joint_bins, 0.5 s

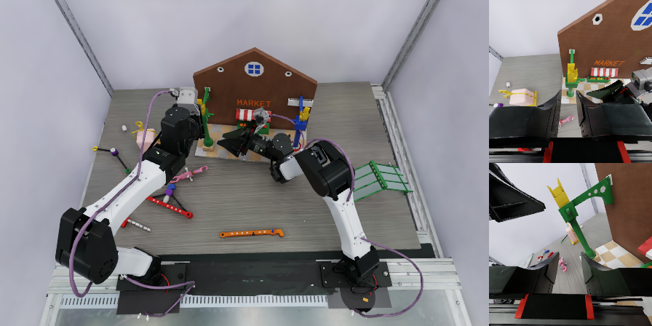R joints 32 135 68 84 -34 39, 416 87 131, 38 89 24, 84 -23 -49, 46. L joints -26 79 58 3 -19 -7, 415 164 241, 95 -10 -29, -10 -99 3, 28. Camera -162 7 966, 50 1 -87, -1 -100 -2

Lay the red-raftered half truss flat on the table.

128 128 128 128 128 128 137 133 108 121 68 118 68 83
